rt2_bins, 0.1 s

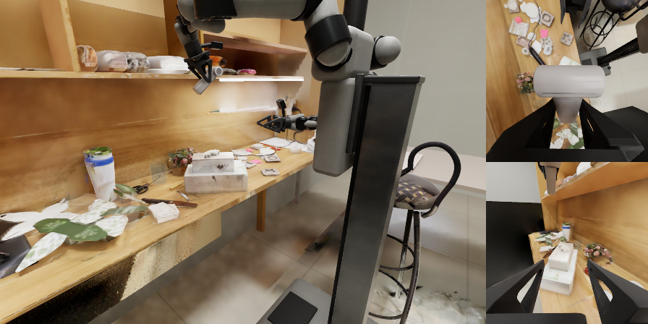R 370 -108 263, 48 88 0, 88 -48 0, 73. L 445 150 456, -9 -39 -91, -97 25 -1, 37. Camera -285 767 456, 63 -71 -33, -75 -66 0

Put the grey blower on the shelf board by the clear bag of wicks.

0 128 128 128 128 128 128 46 131 138 133 138 125 131 255
